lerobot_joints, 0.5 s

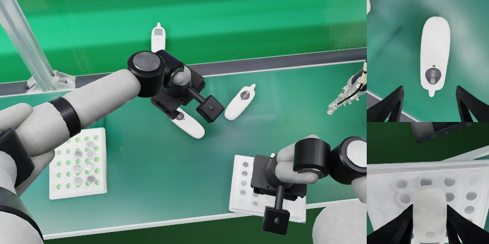R joints 36 58 18 -149 -40 -47 -94, 239 -183 53, 0 3 -100, 30 95 3, 36. L joints -43 18 -64 -84 -41 8 -75, 454 -15 55, 1 -3 -100, -70 72 -3, 61. Camera 11 20 860, 45 -4 -89, -10 -100 0
{"right_j1.pos": 36.1, "right_j2.pos": 57.7, "right_j3.pos": 17.6, "right_j4.pos": -149.0, "right_j5.pos": -40.2, "right_j6.pos": -47.3, "right_j7.pos": -94.1, "right_grip.pos": 39, "left_j1.pos": -42.8, "left_j2.pos": 18.2, "left_j3.pos": -64.0, "left_j4.pos": -84.1, "left_j5.pos": -40.5, "left_j6.pos": 7.9, "left_j7.pos": -74.9, "left_grip.pos": 68}

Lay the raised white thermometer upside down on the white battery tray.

{"right_j1.pos": 35.5, "right_j2.pos": 61.2, "right_j3.pos": 15.1, "right_j4.pos": -149.3, "right_j5.pos": -44.1, "right_j6.pos": -44.6, "right_j7.pos": -91.1, "right_grip.pos": 26, "left_j1.pos": -42.8, "left_j2.pos": 16.6, "left_j3.pos": -64.5, "left_j4.pos": -82.3, "left_j5.pos": -41.6, "left_j6.pos": 8.9, "left_j7.pos": -75.7, "left_grip.pos": 69}
